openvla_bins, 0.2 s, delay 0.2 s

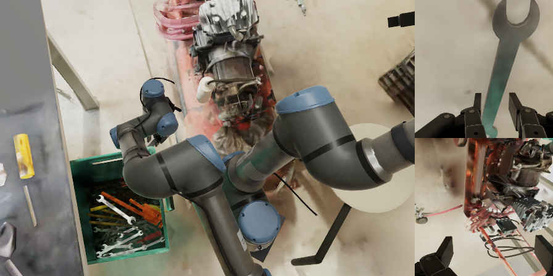R 431 -262 992, -53 -7 84, -83 24 -50, 88. L -213 13 1754, -9 59 80, 87 45 -22, 32. Camera 1716, 0 -26 -97

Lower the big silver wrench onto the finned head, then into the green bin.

128 128 128 128 128 128 255 128 128 129 128 128 128 93
